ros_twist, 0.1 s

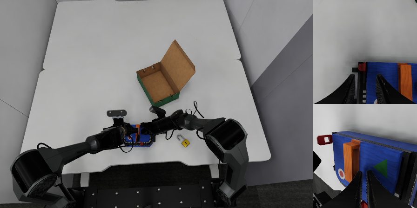R 269 13 59, 4 70 -72, -2 -72 -70, 3. L 284 103 89, 47 -2 -88, -5 -100 0, 25. Camera -21 -36 939, 44 -2 -90, -5 -100 -1

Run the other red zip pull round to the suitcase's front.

right_twist: {linear: {x: 0.000, y: 0.000, z: 0.000}, angular: {x: 0.00, y: 0.00, z: 0.00}}
right_gripper: {position: 0.003}
left_twist: {linear: {x: 0.018, y: -0.004, z: -0.035}, angular: {x: 0.00, y: 0.00, z: -0.04}}
left_gripper: {position: 0.019}
